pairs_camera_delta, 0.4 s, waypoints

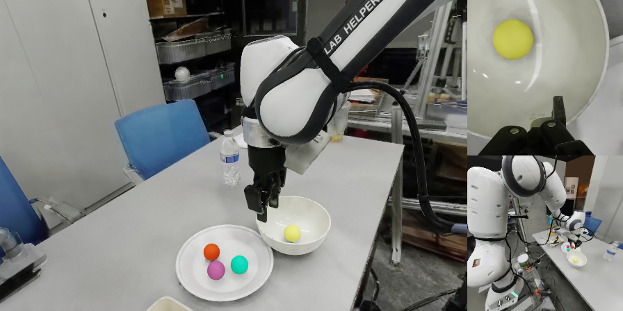R 75 119 605, 7 89 45, -56 40 -72, 51. Camera 519, -7 -89 -45

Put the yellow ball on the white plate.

position x=+70 y=-26 z=+35 rotation rx=-0.2 ry=-0.9 rz=-0.1
